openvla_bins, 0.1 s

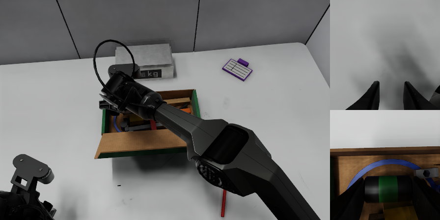R -99 -8 767, -2 16 99, 100 -7 4, 47. L -258 218 579, 10 36 93, 91 35 -23, 24. Camera 677, 0 -55 -84

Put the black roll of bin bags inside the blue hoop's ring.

128 128 128 128 128 128 93 128 128 128 128 128 128 63
